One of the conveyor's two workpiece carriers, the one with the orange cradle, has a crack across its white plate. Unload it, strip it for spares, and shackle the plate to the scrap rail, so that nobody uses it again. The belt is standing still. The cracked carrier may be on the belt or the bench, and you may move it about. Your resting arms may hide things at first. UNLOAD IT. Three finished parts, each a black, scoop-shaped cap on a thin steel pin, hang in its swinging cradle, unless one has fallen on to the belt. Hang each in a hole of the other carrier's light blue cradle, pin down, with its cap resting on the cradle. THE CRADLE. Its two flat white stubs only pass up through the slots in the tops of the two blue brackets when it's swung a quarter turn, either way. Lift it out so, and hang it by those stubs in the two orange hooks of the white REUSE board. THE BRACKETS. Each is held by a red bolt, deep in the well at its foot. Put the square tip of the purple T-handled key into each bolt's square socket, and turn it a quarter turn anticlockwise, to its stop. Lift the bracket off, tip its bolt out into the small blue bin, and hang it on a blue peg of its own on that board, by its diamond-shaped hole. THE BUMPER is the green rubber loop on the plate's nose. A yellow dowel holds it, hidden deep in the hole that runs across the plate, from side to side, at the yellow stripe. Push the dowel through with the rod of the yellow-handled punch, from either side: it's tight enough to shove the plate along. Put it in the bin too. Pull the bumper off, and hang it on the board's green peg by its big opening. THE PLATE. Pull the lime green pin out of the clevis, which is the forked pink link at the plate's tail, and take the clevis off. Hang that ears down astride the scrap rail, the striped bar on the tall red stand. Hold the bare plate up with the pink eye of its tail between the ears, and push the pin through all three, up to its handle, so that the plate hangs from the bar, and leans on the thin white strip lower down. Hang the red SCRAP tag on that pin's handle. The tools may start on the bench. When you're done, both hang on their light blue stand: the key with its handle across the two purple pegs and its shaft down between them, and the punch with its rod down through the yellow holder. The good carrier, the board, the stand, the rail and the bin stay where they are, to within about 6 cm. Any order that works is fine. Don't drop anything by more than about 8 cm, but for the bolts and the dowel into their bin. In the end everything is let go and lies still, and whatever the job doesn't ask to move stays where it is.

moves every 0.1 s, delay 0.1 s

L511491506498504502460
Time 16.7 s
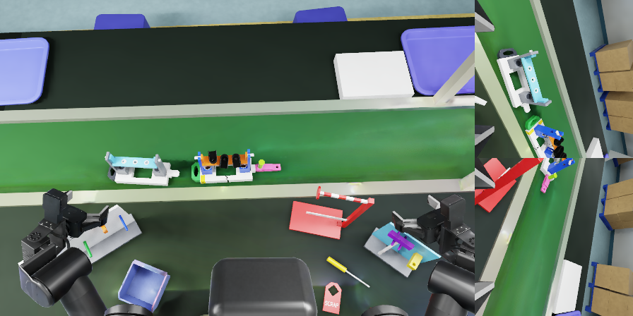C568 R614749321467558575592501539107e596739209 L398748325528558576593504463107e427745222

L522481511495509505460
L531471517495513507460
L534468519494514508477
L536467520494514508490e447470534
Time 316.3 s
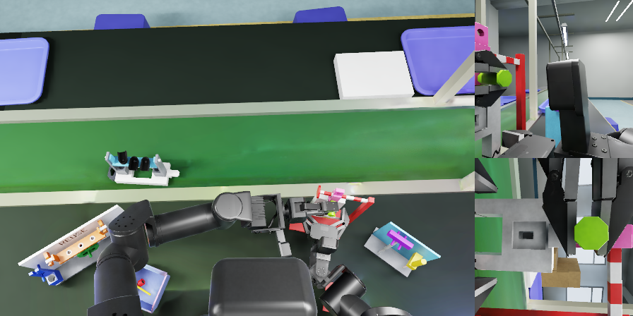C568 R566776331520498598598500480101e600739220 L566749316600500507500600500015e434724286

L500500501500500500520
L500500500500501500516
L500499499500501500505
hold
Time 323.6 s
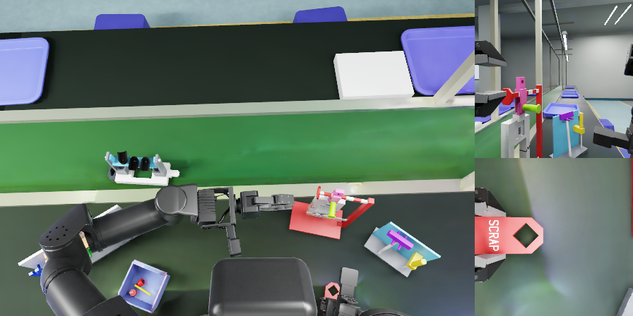C568 R571809256505598520598500478050e631704215 L533732315600500507500600501033e404711279

R501474500
R501485499
R501496499
hold
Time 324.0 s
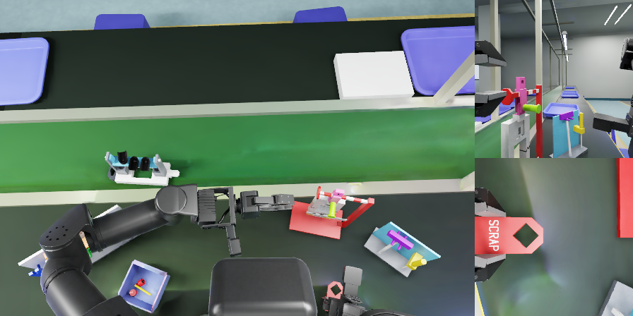C568 R571803256505598520598500479050e634700217 L533732315600500507500600500033e404711279

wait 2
R499493509507500498490
R498487517514500497490
R494484517516500497490
R494483517516500497490
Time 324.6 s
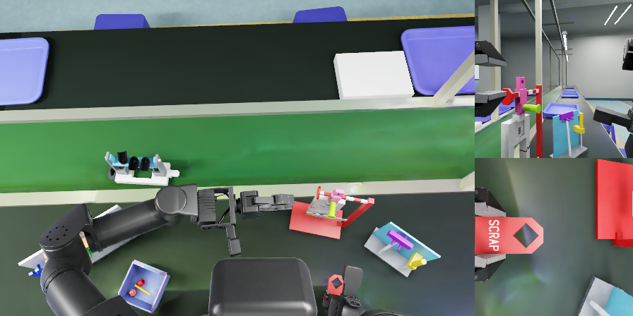C568 R571798263509592538598499479050e633701215 L533732315600500507500600500033e404711279

R493482518517501497490
R494482518517501496490
R495484518517500497490
R496484519518500497490
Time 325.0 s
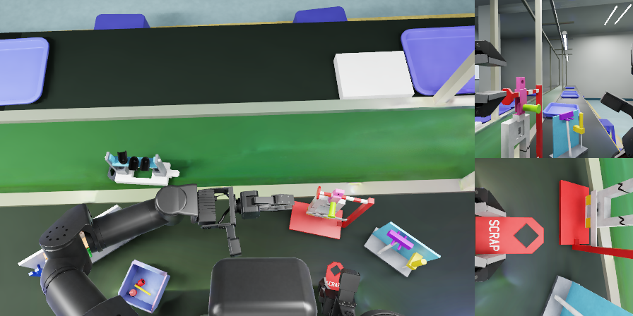C568 R569790271513580559598499479050e630704210 L533732315600500507500600500033e404711279

R496484519517501496490
R495484519517501496490
R495483521518500496490
R496483521518500496490
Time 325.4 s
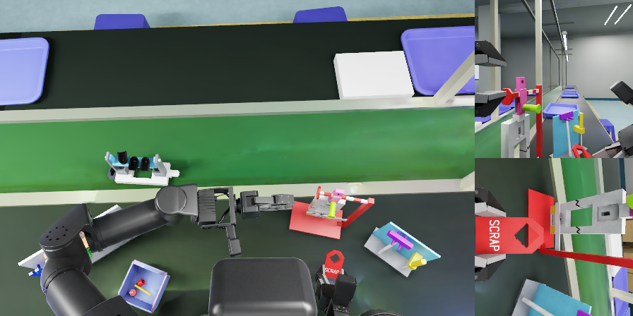C568 R567782281517557580598499480050e625711205 L533732315600500507500600500033e404711279

R496482522518501496490
R496482522518501496490
R496482522519500497490
R496483522519500496490
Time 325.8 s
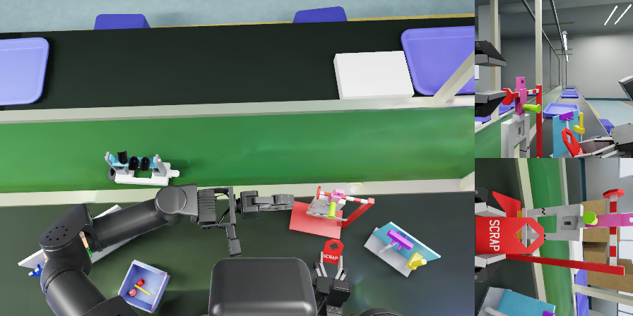C568 R565774289520535592598499479050e620717202 L533732315600500507500600500033e404711279

R496483523518500496490
R496482524518500496490
R496481524519500496490
R496481524519501496490
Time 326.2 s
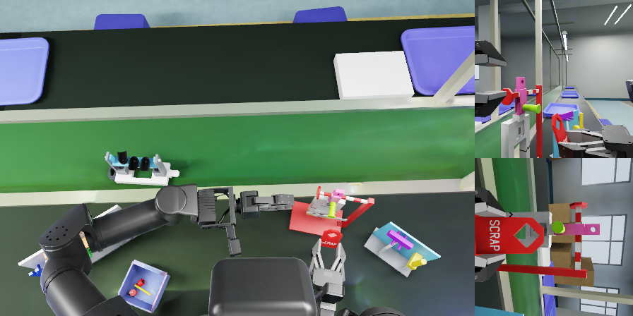C568 R563767298520508598598499480050e613724203 L533732315600500507500600500033e404711279

R497482523518501496490
R498482522517501497490
R500490514510500498490
R500497506
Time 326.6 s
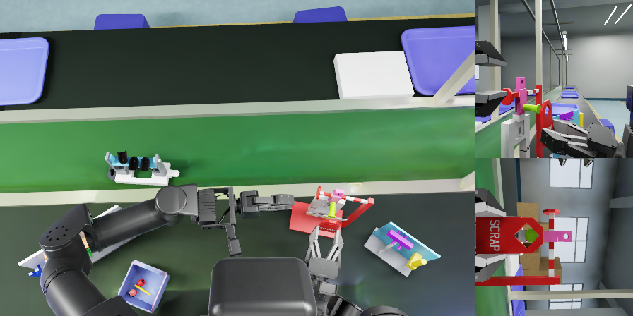C568 R562760306520483596598500480050e607732207 L533732315600500507500600500033e404711279

hold
hold
hold
R500499503
R501500505
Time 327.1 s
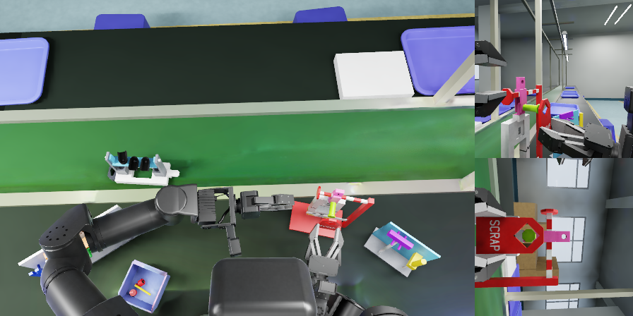C568 R562759306520482596598500480050e606732208 L533732315600500507500600500033e404711279

R501500505
R501500504501501500490
R501500504
R501499505
